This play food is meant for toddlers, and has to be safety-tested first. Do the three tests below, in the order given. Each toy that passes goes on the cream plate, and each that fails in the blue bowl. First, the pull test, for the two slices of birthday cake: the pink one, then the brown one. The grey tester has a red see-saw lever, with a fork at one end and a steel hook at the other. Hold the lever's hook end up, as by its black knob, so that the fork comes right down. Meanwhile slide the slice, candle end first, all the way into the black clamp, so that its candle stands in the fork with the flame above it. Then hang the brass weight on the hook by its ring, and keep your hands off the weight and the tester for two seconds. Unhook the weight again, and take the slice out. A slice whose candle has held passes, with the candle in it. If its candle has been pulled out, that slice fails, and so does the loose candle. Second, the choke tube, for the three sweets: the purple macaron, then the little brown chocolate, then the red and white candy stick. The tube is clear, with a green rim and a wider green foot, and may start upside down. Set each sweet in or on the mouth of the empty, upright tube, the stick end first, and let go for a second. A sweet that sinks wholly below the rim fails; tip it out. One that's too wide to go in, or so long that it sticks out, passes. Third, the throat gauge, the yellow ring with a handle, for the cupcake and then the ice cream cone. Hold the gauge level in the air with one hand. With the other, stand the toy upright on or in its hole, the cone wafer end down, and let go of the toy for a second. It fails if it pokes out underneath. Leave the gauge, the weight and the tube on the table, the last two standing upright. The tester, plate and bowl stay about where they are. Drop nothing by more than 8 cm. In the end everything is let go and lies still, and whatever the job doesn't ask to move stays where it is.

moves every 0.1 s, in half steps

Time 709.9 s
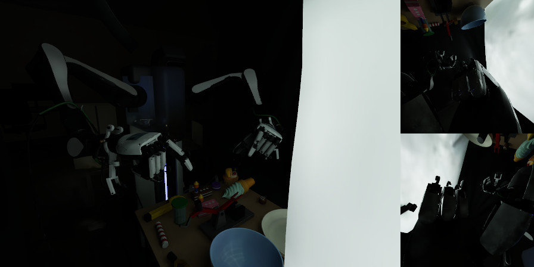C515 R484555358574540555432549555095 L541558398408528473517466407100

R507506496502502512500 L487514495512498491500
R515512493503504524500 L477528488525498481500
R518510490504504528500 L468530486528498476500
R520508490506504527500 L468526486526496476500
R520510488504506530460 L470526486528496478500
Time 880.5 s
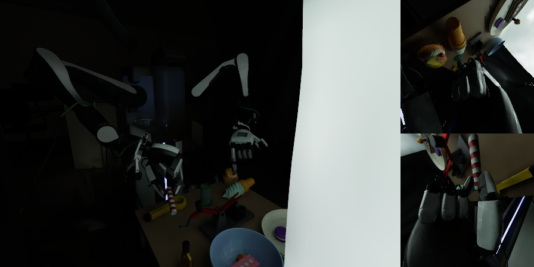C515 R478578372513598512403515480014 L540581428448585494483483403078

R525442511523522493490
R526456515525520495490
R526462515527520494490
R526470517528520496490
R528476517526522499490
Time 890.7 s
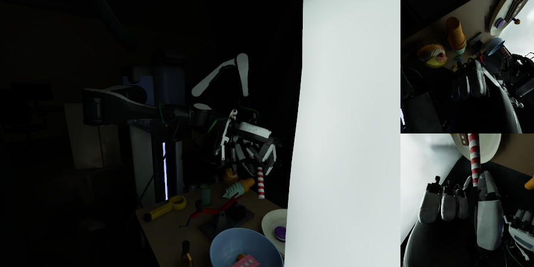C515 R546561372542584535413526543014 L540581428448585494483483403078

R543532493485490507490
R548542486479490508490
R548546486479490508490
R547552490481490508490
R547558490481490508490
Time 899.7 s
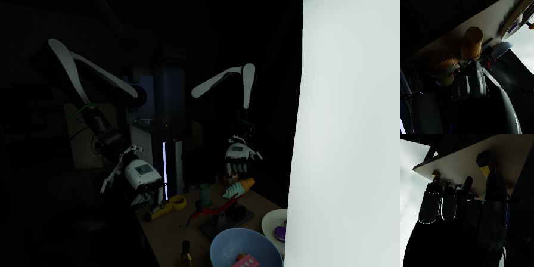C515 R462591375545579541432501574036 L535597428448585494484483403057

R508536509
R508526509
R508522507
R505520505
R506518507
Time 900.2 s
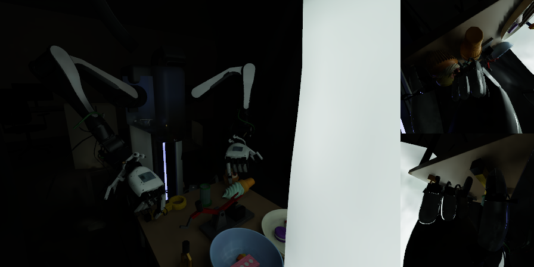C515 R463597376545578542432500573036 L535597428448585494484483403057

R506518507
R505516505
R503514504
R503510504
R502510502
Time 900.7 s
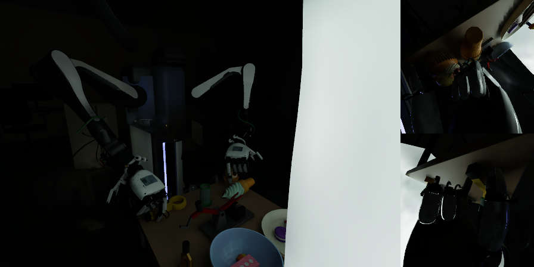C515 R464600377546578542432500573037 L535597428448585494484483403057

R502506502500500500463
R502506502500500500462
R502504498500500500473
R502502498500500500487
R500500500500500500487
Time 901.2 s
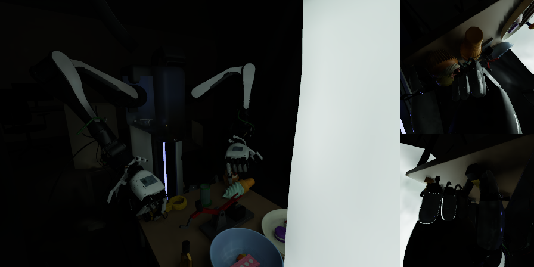C515 R464601377545578542432500573017 L535597428448585494484483403057

R500500500500500500487
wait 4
R502470500 L498468498
R504440497500502502490 L497434496
R518414490498504500490 L493408477502494500490
R533400483495506497490 L495400458504488499490
R550408483498508492490 L492410453505488497490
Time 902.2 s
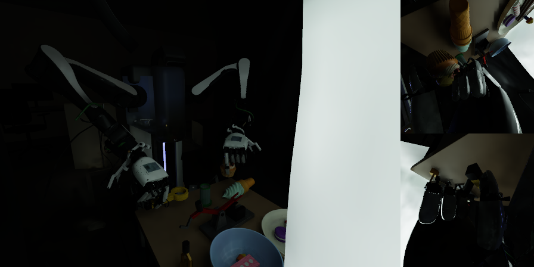C515 R467587375543581540434498575017 L531582424445583497487488401057

R558420486501508487490 L493420455505488493490
R572446485501508487490 L491438459503484493490
R580466483500508492490 L489448457498482492490
R573482489503508493490 L483462469501486496490
R577490488503508495490 L476472472504486497490
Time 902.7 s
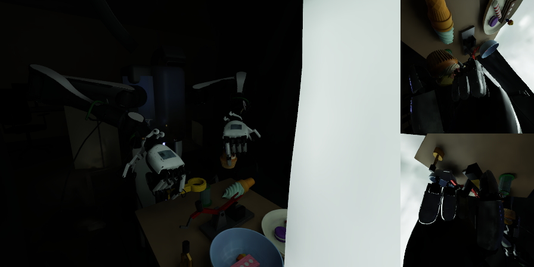C515 R480578371549578538439500580017 L530570416450586494499492400057

R549496492 L478480474498486498490
R557496490502504500490 L482476461492482489490
R541498491 L486482470494488491490
R529496494 L469482458491482496490
R511498502 L459484443489472496490
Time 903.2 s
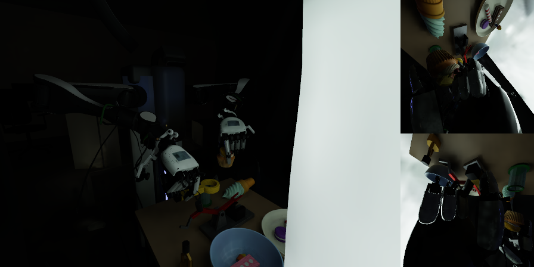C515 R490578369550578537442498581017 L527566408455587481520489403057

L453488432490470492490
L441496431491472498490
L447500452494486499490
L451500453496488499490
L459500449496482499490
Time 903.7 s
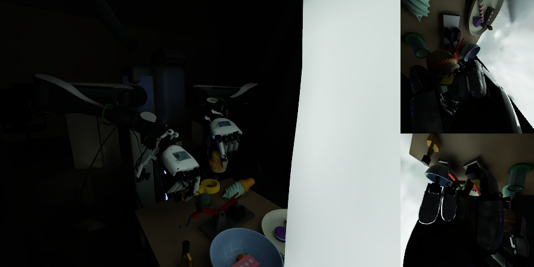C515 R490578369550578537442498582017 L519565396461587468538483409057

L467498448495480497490
L462500463498490500490
L465500469498492500490
L473498471498490500490
L480498474500490500490
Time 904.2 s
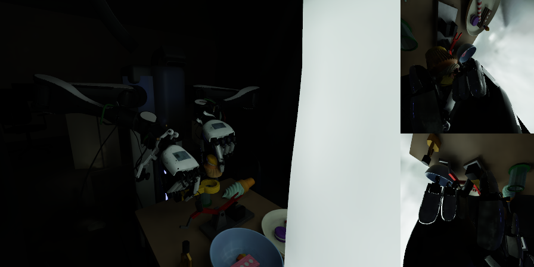C515 R490577369550578537442499582017 L514565387468587461551481416057

L479498478500494500490
L484498481498494500490
L486498482
L488498484498494500490
L488498484498492500490
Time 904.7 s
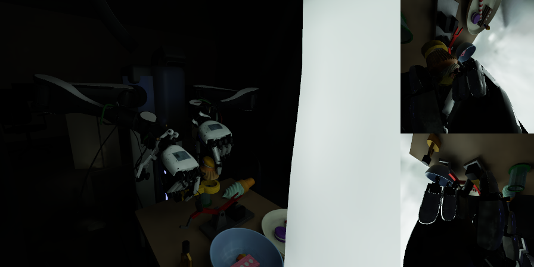C515 R490577369550578537442499582017 L512565383470586459556481419057

L491498488
L492498491
L495498497
hold
hold
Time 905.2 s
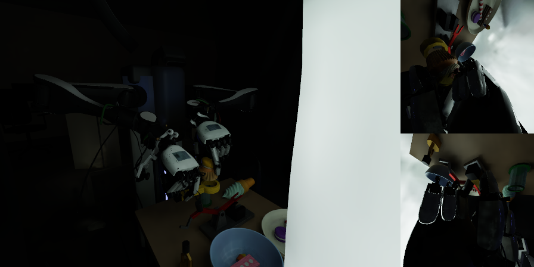C515 R490577369550578537442499582017 L510565382471586458556480420057

hold
L504506491
L509514486503500504490
L508520490
L505522497
L502516500
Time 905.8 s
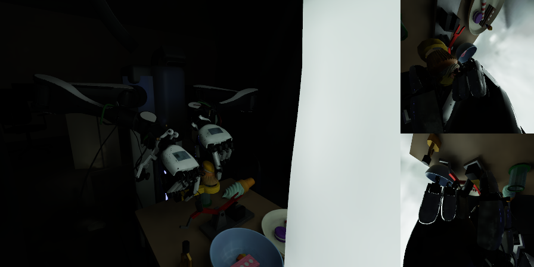C515 R490577369550578537442499582017 L511568380470586459557482420057

L502508500500500500531
L502502500500500500531
L500502500500500500523
L500502500500500500515
L500502502500500500510
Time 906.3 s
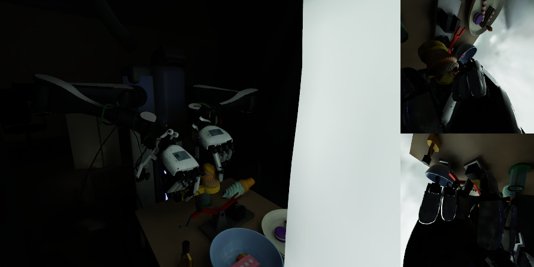C515 R490577369550578537442499582017 L512568380470586459557482420077

L500500500500500500507
L500500500500500500505
L500500500500500500505
hold
L503494504
L505486505
L506482507
L506478507
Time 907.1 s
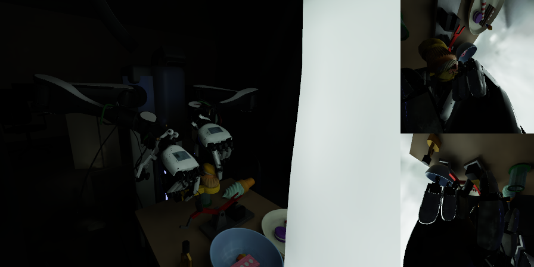C515 R490577369550578537442499582017 L511566381469586459556482419079

L505486505
L504494501
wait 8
L498506498
L497512496
L497516496
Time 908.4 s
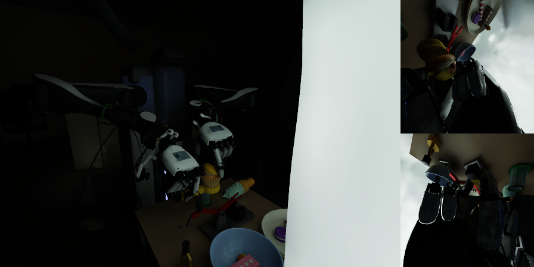C515 R490577369550578537442499582017 L512566381470586459557482420079

L497518496
L497518495
L495512495
L495510497
L495508497
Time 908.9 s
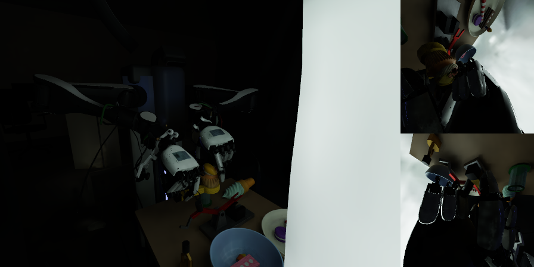C515 R490577369550578537442499582017 L513569380470586459557482420079

L496506499500500500460
L496504499500502500460
L496500499500502500460
L498500498500500500460
L498500498500500500460
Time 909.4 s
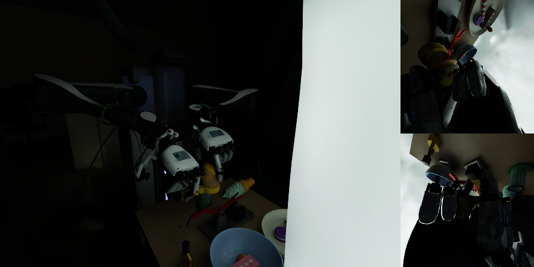C515 R490577369550578537442499582017 L512569380470586459557482420058

L498500498500500500460
hold
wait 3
L502474500
L504446499
L532452487496492501490
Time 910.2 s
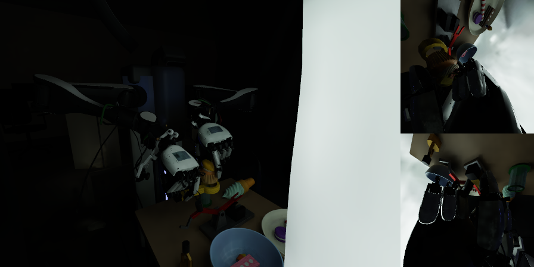C515 R490577369550578537442499582017 L511566381469587461556484419058

L559470479496486501490
L582490481500482498490
L586496480500482498490
L583496478498482500490
L583496478500482500490
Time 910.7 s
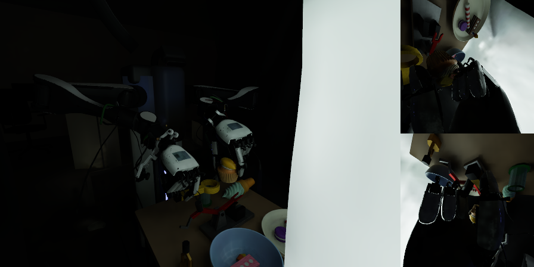C515 R490577369550578537442499582017 L525563376474586457565482426058

L562496485500486500490
L562496485500486500490
L568498482500486498490
L579498479500482498490
L563498487500486498490
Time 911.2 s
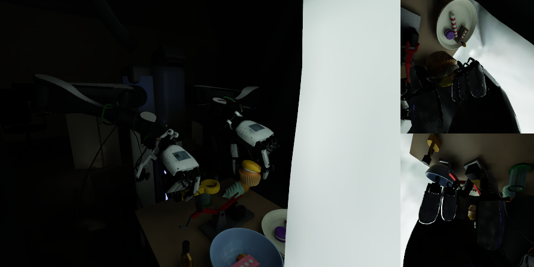C515 R490577369550578537442499582017 L541563372480587454573482434058

L560502485500486500490
L566508482498486500490
L577512480500484498490
L556508486500488498490
L552520487500488500490
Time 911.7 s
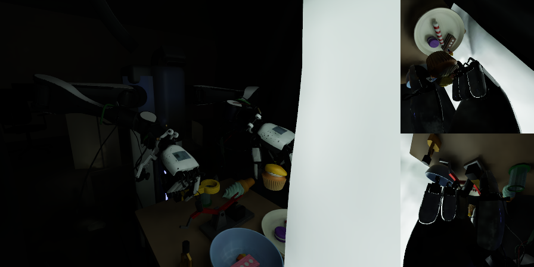C515 R490577369550578537442499582017 L558564368487586452581481444058

L556532486500488500490
L564542485502488500490
L547532490502490500490
L541536489502492498490
L540548486502492500490
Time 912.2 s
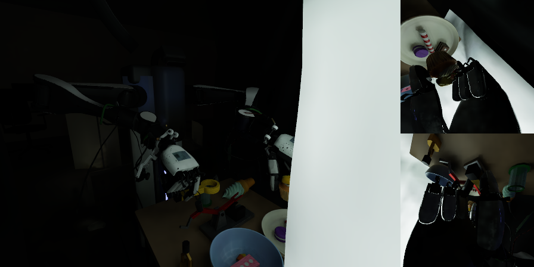C515 R490577369550578537442499582017 L568571365491587451585481451058

L546558484502490500490
L535544491502492500490
L531540491502494498490
L528540488500494498490
L527540490
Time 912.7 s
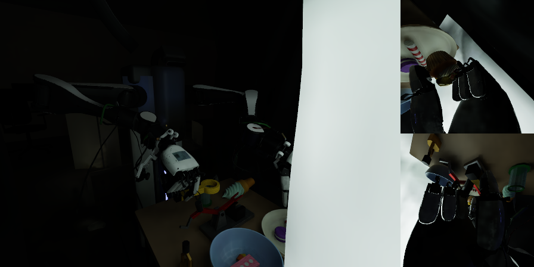C515 R490577369550578537442499582017 L578583362495587451588481457058

L522538495502496500490
L517528494
L509522496
L503520495
L500518498
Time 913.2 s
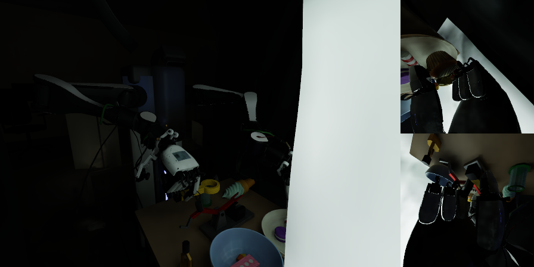C515 R490577369550578537442499582017 L581589361495587451589481459058

L500518500
L500516500
L502516498
L502514498
L500508500500500500524
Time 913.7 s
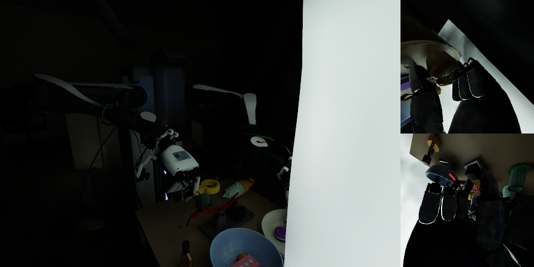C515 R490577369550578537442499582017 L581592361495587451589481459058

L500502500500500500524
L500500498500500500520
L500500498500500500511
L500500500500500500508
L500500500500500500506
